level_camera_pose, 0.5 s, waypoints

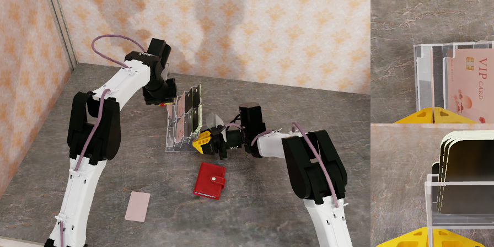R 32 824 633, -98 20 2, 1 -1 100, 2. L -59 785 773, 23 91 35, 97 -24 -1, 1. Camera 868, 0 76 65, 100 0 0
R508706408402520502501499600002 L485696443523591535597476499001

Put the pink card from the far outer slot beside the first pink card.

R508706408402520502501499600000 L484692443524590536597475499000
